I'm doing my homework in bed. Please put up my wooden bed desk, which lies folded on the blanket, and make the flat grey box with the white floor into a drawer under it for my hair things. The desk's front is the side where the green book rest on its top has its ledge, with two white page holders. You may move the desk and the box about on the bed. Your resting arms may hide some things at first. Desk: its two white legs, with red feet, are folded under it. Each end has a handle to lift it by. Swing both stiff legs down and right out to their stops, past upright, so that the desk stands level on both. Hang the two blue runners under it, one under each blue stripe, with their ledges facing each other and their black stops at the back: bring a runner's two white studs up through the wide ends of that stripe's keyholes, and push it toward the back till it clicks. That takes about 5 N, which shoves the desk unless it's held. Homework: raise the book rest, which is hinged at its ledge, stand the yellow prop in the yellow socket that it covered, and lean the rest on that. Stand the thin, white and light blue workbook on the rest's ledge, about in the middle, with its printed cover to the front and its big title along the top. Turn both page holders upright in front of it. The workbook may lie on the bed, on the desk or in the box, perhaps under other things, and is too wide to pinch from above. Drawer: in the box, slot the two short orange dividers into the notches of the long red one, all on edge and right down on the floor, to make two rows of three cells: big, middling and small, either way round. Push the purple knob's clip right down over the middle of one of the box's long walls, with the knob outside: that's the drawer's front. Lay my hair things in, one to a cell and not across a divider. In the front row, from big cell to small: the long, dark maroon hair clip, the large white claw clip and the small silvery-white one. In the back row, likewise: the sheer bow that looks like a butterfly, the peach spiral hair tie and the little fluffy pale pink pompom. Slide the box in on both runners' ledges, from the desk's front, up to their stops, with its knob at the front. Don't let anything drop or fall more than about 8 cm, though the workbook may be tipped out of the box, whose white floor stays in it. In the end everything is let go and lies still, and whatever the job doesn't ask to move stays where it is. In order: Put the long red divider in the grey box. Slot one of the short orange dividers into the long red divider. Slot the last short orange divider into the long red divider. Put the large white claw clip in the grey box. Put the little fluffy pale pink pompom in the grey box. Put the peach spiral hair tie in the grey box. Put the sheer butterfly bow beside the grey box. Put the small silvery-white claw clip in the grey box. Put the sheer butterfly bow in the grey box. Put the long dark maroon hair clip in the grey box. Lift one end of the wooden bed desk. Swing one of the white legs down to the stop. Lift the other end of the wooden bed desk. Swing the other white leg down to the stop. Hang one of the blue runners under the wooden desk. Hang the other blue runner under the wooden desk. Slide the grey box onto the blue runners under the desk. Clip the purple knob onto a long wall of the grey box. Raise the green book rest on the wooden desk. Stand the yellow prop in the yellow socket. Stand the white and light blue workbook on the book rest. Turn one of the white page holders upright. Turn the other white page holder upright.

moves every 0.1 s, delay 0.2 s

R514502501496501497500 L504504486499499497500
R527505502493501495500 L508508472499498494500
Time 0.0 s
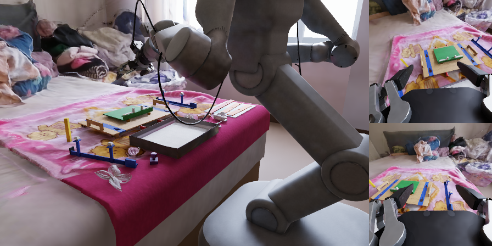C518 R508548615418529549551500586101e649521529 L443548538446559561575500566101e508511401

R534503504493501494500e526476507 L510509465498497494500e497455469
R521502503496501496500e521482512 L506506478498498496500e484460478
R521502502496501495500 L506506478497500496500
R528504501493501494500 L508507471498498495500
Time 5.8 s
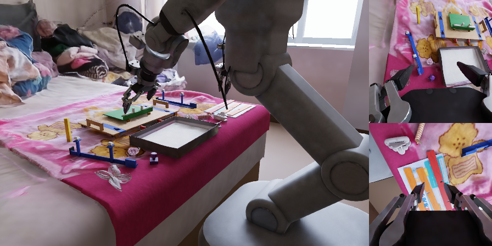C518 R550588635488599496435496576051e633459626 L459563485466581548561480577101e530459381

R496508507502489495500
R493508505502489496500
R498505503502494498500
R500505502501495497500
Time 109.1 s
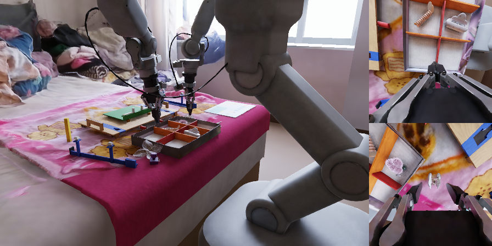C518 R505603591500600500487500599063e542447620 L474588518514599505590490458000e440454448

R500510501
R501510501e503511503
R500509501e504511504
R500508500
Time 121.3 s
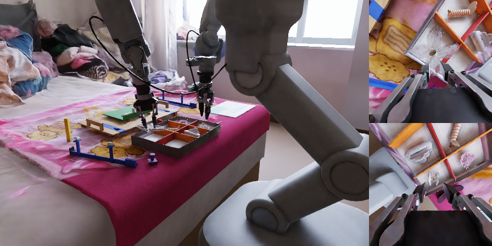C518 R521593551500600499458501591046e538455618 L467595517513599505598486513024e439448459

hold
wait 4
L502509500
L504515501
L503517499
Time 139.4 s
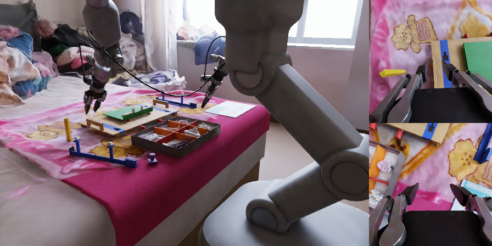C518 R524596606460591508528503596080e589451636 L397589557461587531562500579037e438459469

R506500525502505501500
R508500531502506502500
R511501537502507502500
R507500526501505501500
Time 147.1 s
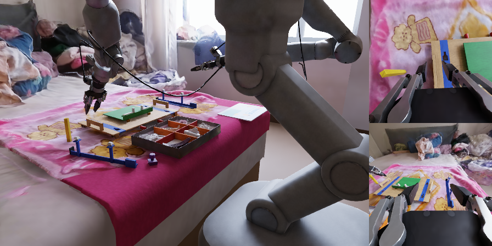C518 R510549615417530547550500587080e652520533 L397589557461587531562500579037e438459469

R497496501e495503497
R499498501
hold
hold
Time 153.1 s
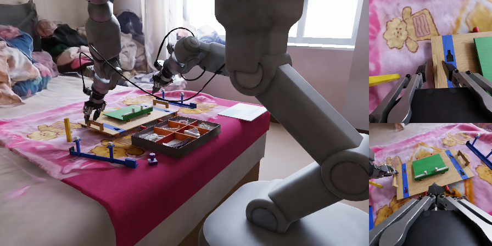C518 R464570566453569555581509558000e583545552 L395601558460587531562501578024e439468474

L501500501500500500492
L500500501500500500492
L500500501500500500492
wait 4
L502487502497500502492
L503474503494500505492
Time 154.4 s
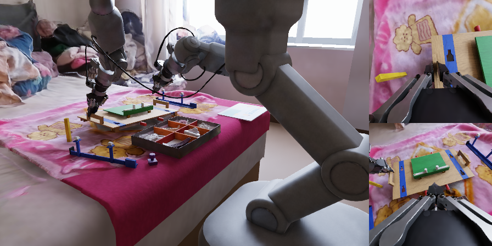C518 R464570566453569555581509558000e583545552 L396590559454586522561513578009e438462477

L506466510494501506491e500490505
L507467511494501506491
L508466513494501506491
L508466514494501505491
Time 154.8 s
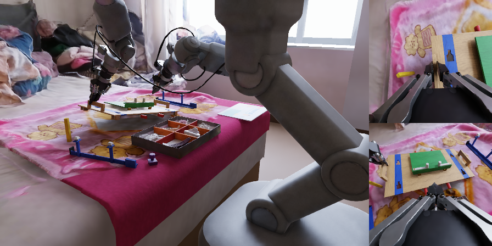C518 R464570566453569555581509558000e583545552 L398577562447584513560525576009e439457480

L509467515494501505491
L509468515494501506491e504492515
L510469516494501506491e504494516
L511470515494501505491
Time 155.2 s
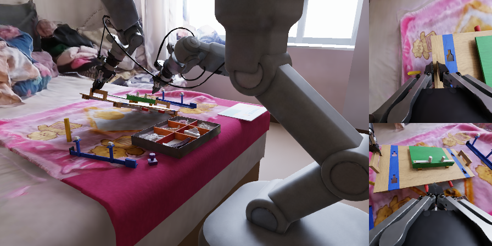C518 R464570566453569555581509558000e583545552 L401565566441580505557538573009e440452487

L507481511497501503491
L503493506
hold
hold
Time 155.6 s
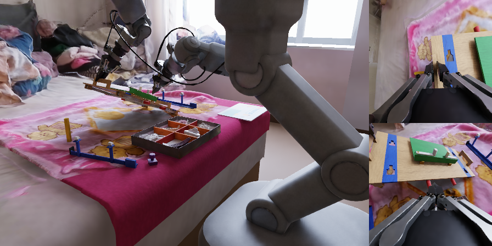C518 R464570566453569555581509558000e583545552 L404557570437578501556544570009e441450492

R496507504
R492513508
R491516511
R492516511501500499500
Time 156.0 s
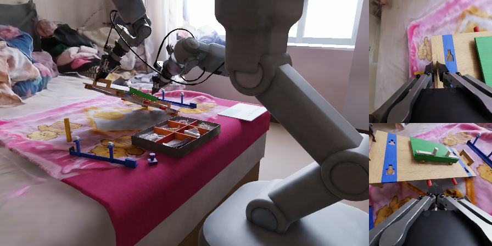C518 R462573567453569555581510558000e583545553 L404557570437578501556544570009e441450492

R492523502498497500500
R491529494494494503500
R492531491493493504500
R492531488494492504500
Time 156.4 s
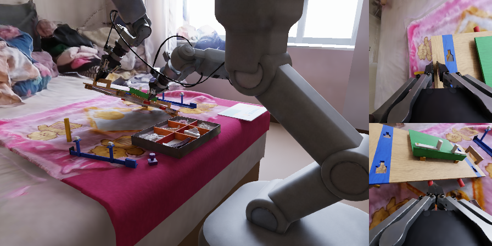C518 R457581568448570550578514561000e583545556 L404557570437578501556544570009e441450492

R490529484494492504500e505498521
R489527482494492504500e501497523
R484521481496492505500
R483520479495492506500
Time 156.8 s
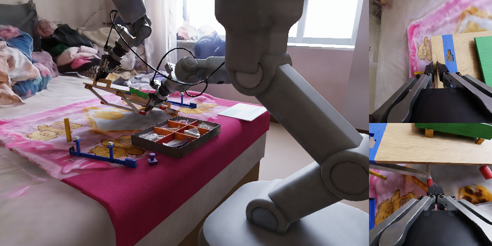C518 R453593561439570536569526567000e587545562 L404557570437578501556544570009e441450492

R483518476495492506500
R483516477496492506500e492497513
R481512475496492507500e489497513
R480509476497492507500
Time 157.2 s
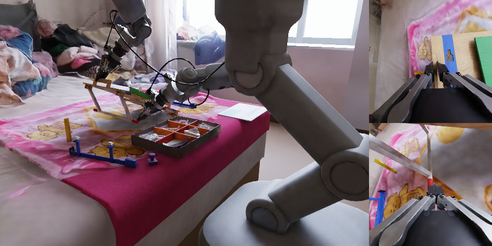C518 R445599551428566523558538572000e586544565 L404557570437578501556544570009e441450492

R480505474496493507500
R480502473496493508500
R480497473497493509500
R481495474497493508500e485497504
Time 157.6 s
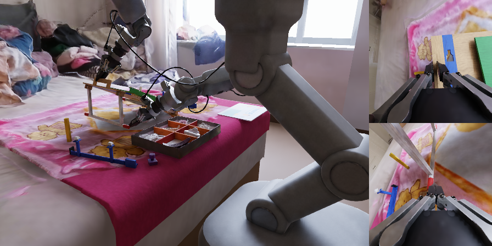C518 R436601541419557512545548575000e581543567 L404557570437578501556544570009e441450492

R489497484498496504500e487497508
R489494487499497505500
R487491484499496506500
R491493487499497504500
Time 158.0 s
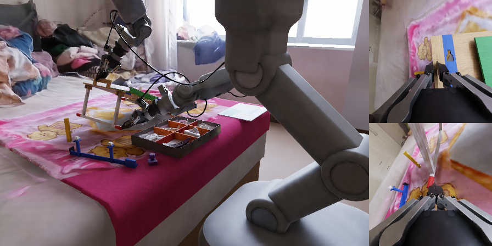C518 R431599533413550505536555576000e578543567 L404557570437578501556544570009e441450492

R491492489499497505500
R490490487498497506500e490497505
R489488486498497506500e488496506
R488487485499496506500
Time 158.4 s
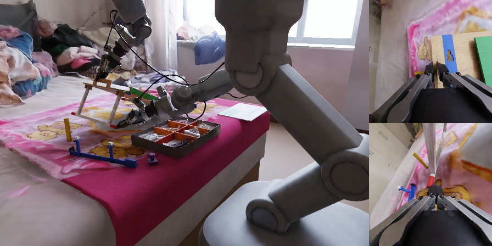C518 R427596528410544500529559575000e575542567 L404557570437578501556544570009e441449492

R493492490499498504500
R497496495
R498496495
R498496495
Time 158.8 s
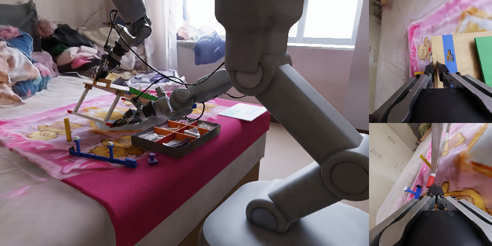C518 R425594526408539498524561576000e573542568 L404557570437577501556544570009e441449492

R498496495
R498496495
R499496495
R499496495
R499496496
R499496496
R499497496
R499497496
R499497497
R499498497
R499498497
R500498497
R500498497
R500498497
R500498497
R500498497
R500498497
R514499503501501497500
R527499509502502494500
R526501511502502495500
R521492511501502497500 L497504497501500499492
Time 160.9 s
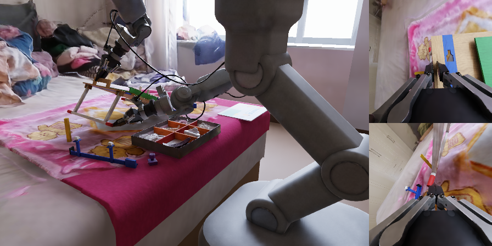C518 R429592525409542498526560576000e576542569 L404557570437578501556544570009e441450492

R521481509 L495508495502500499492
R518476507 L493509492502500499492
R511489506e505497513 L492510490502500499492
R506501507e499497510 L490511488502500498492
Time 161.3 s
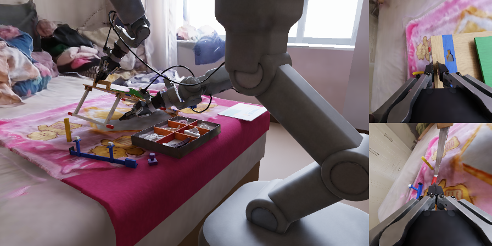C518 R436584526410543499527559576000e581542573 L403560569439579504557541571009e441451489

R503507510 L488512487503499498492
R503508511501502498500 L488512487503499498492
R503509510501502498500 L491506491
R503508510501502498500 L491505491501499500492
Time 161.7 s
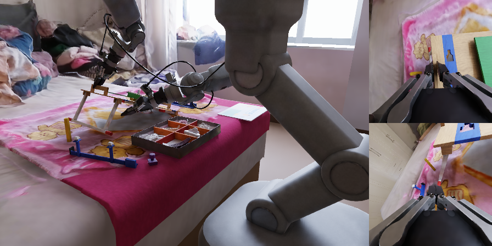C518 R436582525410543498527559576000e582541576 L401566565442581508559535573009e439452484

R502506508 L490506492502499500492
R501504505e496497507 L490507490
R501503502e495497508 L491502493
L491501494501500500492
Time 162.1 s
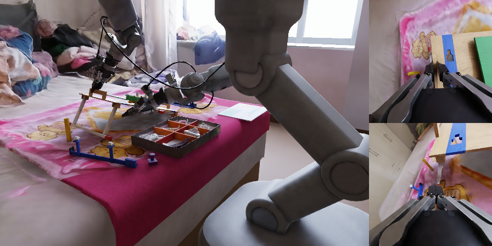C518 R437584528410544500529559575000e582541576 L400569563444582509560532574009e439454481

L490502493
L490503492
L492503494501499500492
L491504493
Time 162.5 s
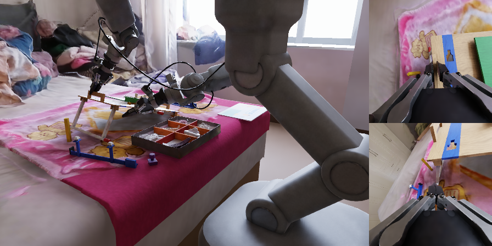C518 R437584528410544500529558576000e581540578 L398570562445583511560531574009e438454479

Re495497507 L492502494
Re495497507 L493500495
L493500495
L493500495
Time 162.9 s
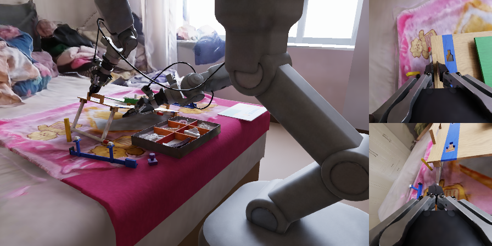C518 R437584528410544500529558576000e580540579 L398571561446583512561529574009e438455478

L493500495
L493500495
L494500495
L496500496
L497500497
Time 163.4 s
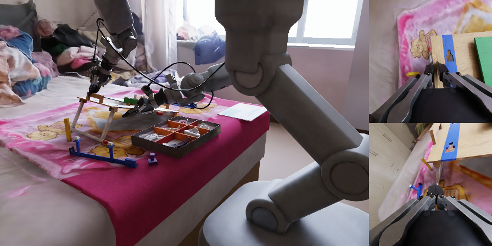C518 R437584528410544500529558576000e580539579 L397571561445583512560529574009e438455478

L498500498
L498500498
L498500498
hold
hold
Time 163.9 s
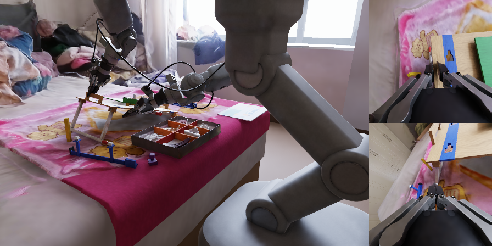C518 R437584528410544500529558576000e579539579 L396571560445583511560530574009e438455478

hold
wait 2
L501500500500500500528
L501500500500500500528
L502500502501500499521
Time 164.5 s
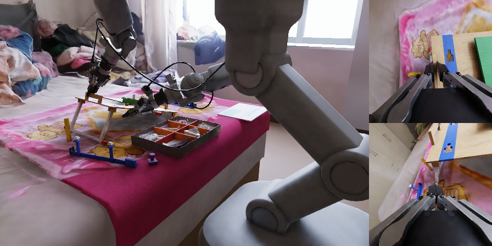C518 R437584528410544500529558576000e579539579 L396571559444582510559531574014e438455478

L504499505501501499506
L504499505
L503499504
L503499503
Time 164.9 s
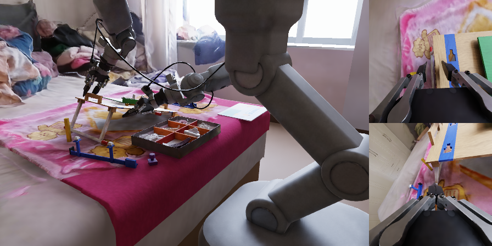C518 R437584528410544500529558576000e579539579 L395572559444582510559531575035e438455477

L506485501
L510471500
L509462499
R512501509501500498536 L519476502497504501465
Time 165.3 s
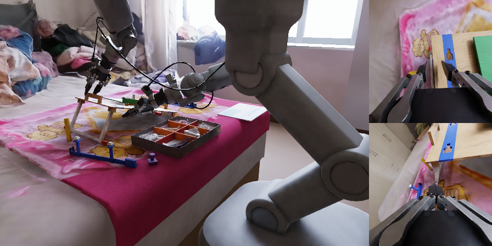C518 R437584528410544500529558576000e580539580 L398566559445583511560530574035e438453476

R525502517501501496536 L528489504494507502465e501498504
R530500519500501495529 L535497505492509502477e501502510
R520498510499500497511 L525499505495507501500
R517497514500500497500 L525498505495507501500
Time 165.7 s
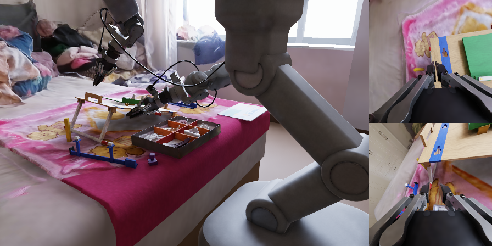C518 R445586534413549502533556576034e585538584 L407559560444582509564537567000e439449476

R522500520500501495500 L528496503493507502500
R525500525501501495500 L535496506492509502500
R517498515 L523498504494507501500
R514498517500500497500 L523498503494506501500
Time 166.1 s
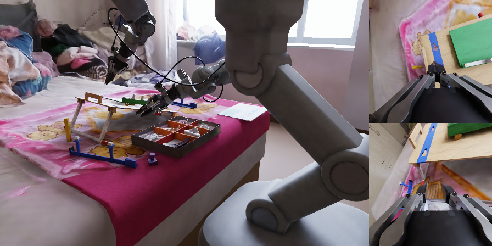C518 R454586542416555503537553576036e592535591 L418558562443582507570544557000e439448482

R517500524500501495500 L527496503493507503500
R518499531501502495500e522491511 L535496506492510502500
R511497520e516495505 L523497503494507501500
R510499521499501497500 L521496504495506502500e510482525
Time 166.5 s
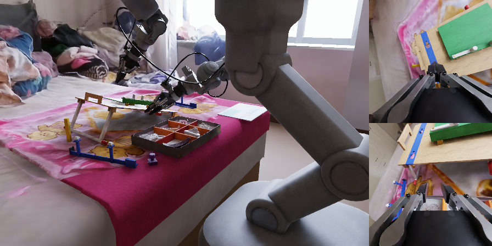C518 R461587552420560505542549576036e599531596 L430558563442581505574550544000e442445490

R512501527500500496500 L527495504493507503500e514479532
R511499535501501496500 L532494506492510503500
R507498523 L521497503495507502500
R504497524501500498500 L522497503495506502500e513488523
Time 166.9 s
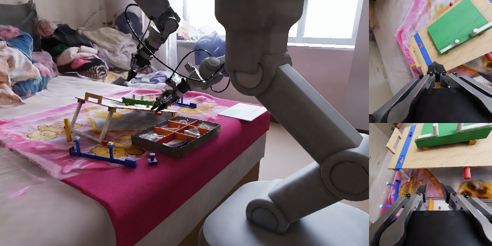C518 R466588563424565506546547576036e604528601 L440556565440580504577556532000e446440500

R506499529500500496500 L527496503493507502500e518485530
R505498538501501496500e510491508 L531494506492510503500
R502497525e507496502 L520496503494506502500
R502500525500501497500 L522496504495506502500
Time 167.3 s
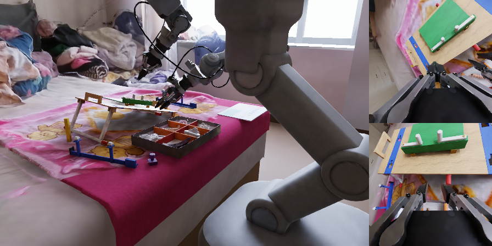C518 R469588575428569507548544576036e607523605 L451555566439579502578560519000e451437510

R504503530500501495500 L526495504493508503500
R501499540502502496500 L533495506492510502500
R500499527 L522496505495506502500
R498499526501501498500 L508498503e510493510
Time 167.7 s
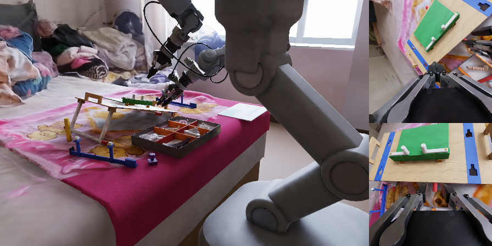C518 R470589587432573508552541575036e609520608 L462554567437578501578562504000e457436518

R499501531500500497500 Le505493504
R497499540501501497500 L497499501
R498500529501501497500e498498503 L498499501
R496500526501501498500e497499501
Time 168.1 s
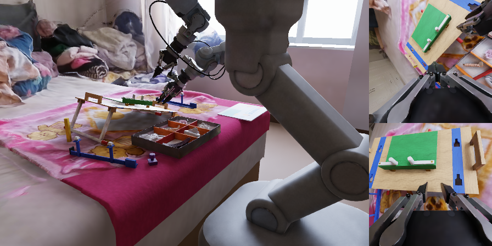C518 R470589599435575509554538575036e608517611 L464553568437577501577563502000e460434522

R496501531500501497500
R496501538500501496500
R496498529
R495499528501501498500
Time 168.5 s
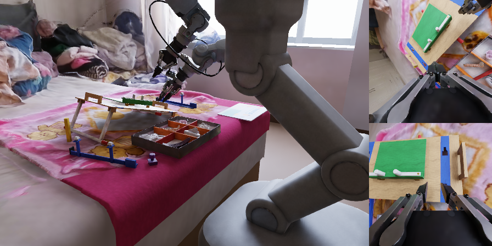C518 R469590610439578510556535575036e606516613 L464553568436577501577564502000e460434522

R494501530501500497500
R492500536501501497500
R494500526
R495500522500501498500
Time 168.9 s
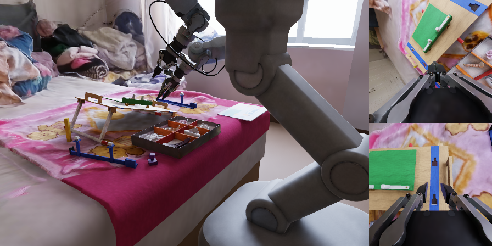C518 R467590623442581511558532575036e603514616 L464553568436577501577564502000e460434522

R495501519
R494499518e490489510
R496500515500500499500e491487510
R498500513
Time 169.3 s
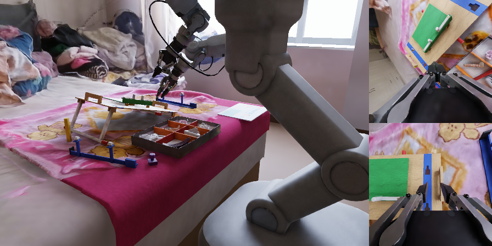C518 R465590630443582511560531574036e599512618 L464553568436577501577564502000e460434522

R498500509501500499500
R498501506
R497501505500500499500e493491506
R498500506e493489508
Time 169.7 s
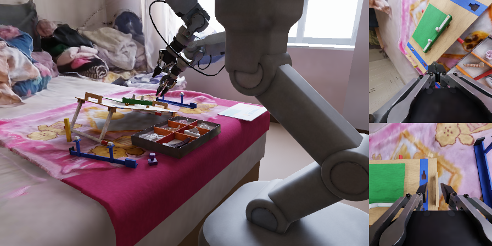C518 R464590635445582512560530574036e597508620 L464553568436577501577564502000e460434522

R498499509
R499501506
hold
Re497496502
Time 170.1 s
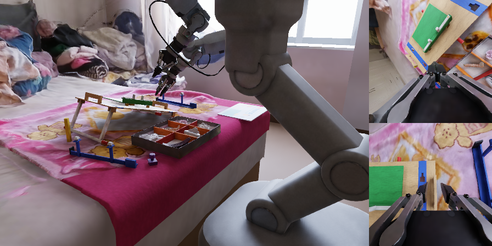C518 R463590638445583513561529574036e595506622 L464553568436577501577564502000e460434522

R499500498e497496502
hold
hold
hold
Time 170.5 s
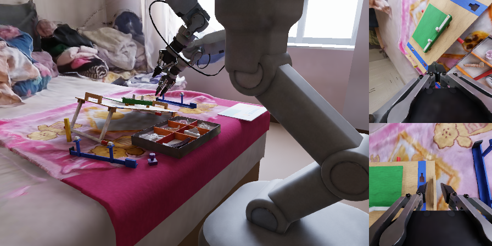C518 R463590638445583512561529574036e594506623 L464553568436577501577564502000e460434522

hold
R496509499500499499500
R493516499
R493517499
R495514500501500499500
R496511500
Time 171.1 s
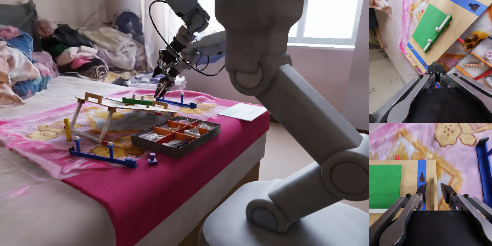C518 R461595637446583512560529575036e591506622 L464553568436577501577564502000e460434522

R497509500e493496503
R498508501e494494504
R498507502
R497507501
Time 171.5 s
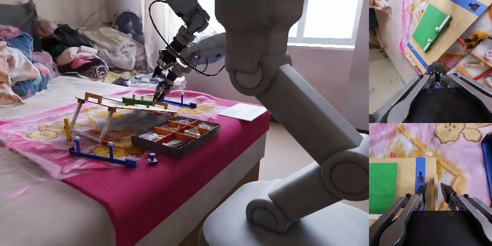C518 R460599637446583512560528575036e589507622 L464553568436577501577564502000e460434522

R497507500
R498506501
R499503500500499500464
R499501500500499500464
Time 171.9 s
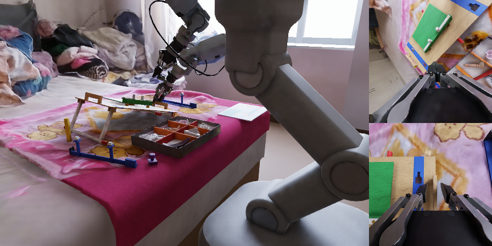C518 R459601637446583512560528575036e587507622 L464553568436577501577564502000e460434522

R500501500500500500476
R499500500500500500492
R499500500500500500492
R499500500500500500492
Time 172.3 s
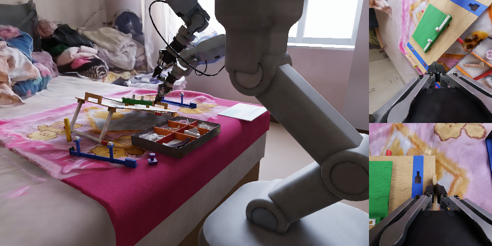C518 R459602637446583512560528575009e586506622 L464553568436577501577564502000e460434522

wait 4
R499486499503500498492
R499473498505500496492
R495463497506500496491
R494462497506500497491
R493462497507499497491
R492462496507499497491
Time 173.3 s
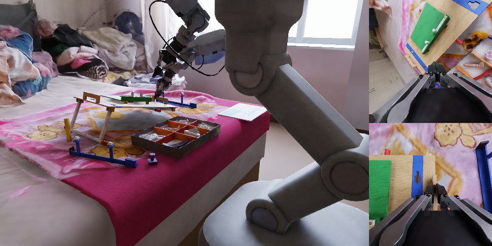C518 R459591636453586519562517577010e585504623 L464553568436577501577564502000e460434522

R491462495506500496491e486483508
R491462495506500496491e483481508
R490462494507499497491
R491464493507499497491
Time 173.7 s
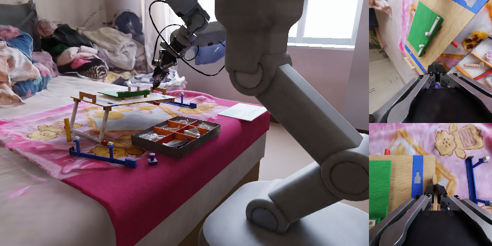C518 R457578634459587526563506578009e580499625 L464553568436577501577564502000e460434522

R491465493507499496492
R490464492507499496492e476479504
R489465491507500496492e474474505
R489465491507499496492
